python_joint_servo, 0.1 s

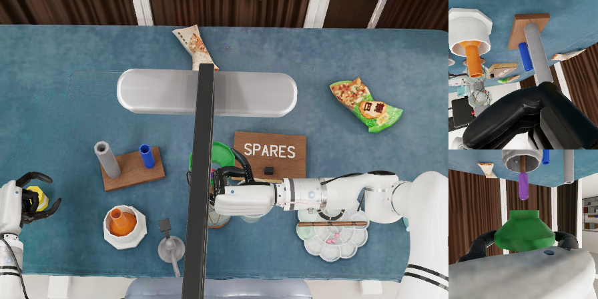R joints 72 -69 -8 -79 -119 81 -64, 390 3 308, 82 49 -30, -51 86 4, 85, tips -2 81 136, -11 156 146, -18 70 92, -34 75 80, -51 77 69. L joints -11 -72 -11 -110 63 80 -3, 376 339 189, 52 -72 -46, 85 47 23, 37, tips -1 95 122, 17 128 147, 20 69 88, 37 74 78, 53 77 69. Camera 7 -18 1209, 42 0 -91, 0 -100 0
right.servo_j([1.265, -1.199, -0.148, -1.387, -2.085, 1.408, -1.120])
right.gripper.move(0.085)
right.move_thumb(-0.002, 0.081, 0.136)
right.move_index(-0.011, 0.156, 0.146)
right.move_middle(-0.018, 0.070, 0.092)
right.move_ring(-0.034, 0.075, 0.080)
right.move_little(-0.051, 0.077, 0.069)
left.servo_j([-0.194, -1.256, -0.189, -1.918, 1.108, 1.390, -0.054])
left.gripper.move(0.037)
left.move_thumb(-0.001, 0.095, 0.122)
left.move_index(0.017, 0.128, 0.147)
left.move_middle(0.020, 0.069, 0.088)
left.move_ring(0.037, 0.074, 0.078)
left.move_little(0.053, 0.077, 0.069)

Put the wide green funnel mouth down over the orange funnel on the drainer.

right.servo_j([1.256, -1.209, -0.142, -1.373, -2.076, 1.437, -1.083])
right.gripper.move(0.069)
right.move_index(-0.011, 0.155, 0.146)
left.servo_j([-0.177, -1.280, -0.175, -1.930, 1.197, 1.433, -0.063])
left.gripper.move(0.045)
left.move_thumb(-0.001, 0.095, 0.121)
left.move_index(0.017, 0.128, 0.146)
